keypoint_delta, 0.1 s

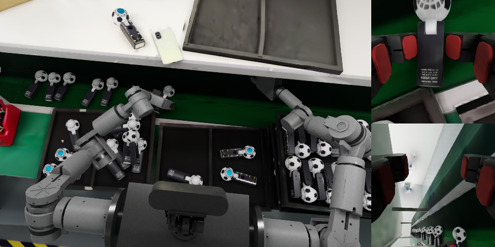R 275 971 819, -51 20 84, 26 96 -7, 106. L -101 1203 667, 19 89 41, 89 2 -46, 25. Camera 1226, 2 91 41, 100 -2 0

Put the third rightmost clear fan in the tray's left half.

R505503501499497499497498501 L501500499491501504508501496
